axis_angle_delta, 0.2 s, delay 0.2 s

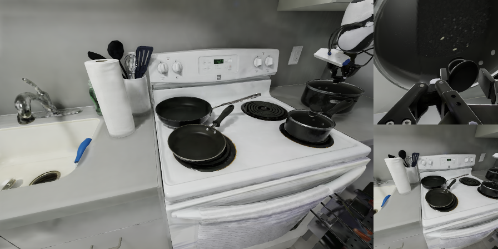R 497 -456 156, 2 -45 -89, 93 -31 17, 46. Camera 202 581 373, 74 -40 -53, -49 -87 -2

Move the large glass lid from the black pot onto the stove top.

position: 0.0 0.2 -0.2; rotation: -0.52 -0.83 -0.22 0.2; gripper: 0.0
